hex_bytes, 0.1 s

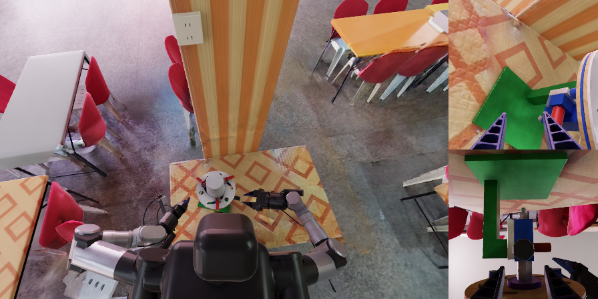R 92 1145 305, -83 52 19, -22 1 -97, 39. L -230 1109 294, 28 54 79, 71 -68 21, 37. Camera 1314, -2 88 48, 100 2 0

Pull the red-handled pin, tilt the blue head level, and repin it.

8008008008008008009ED7C57FE80A7C384182CA1E
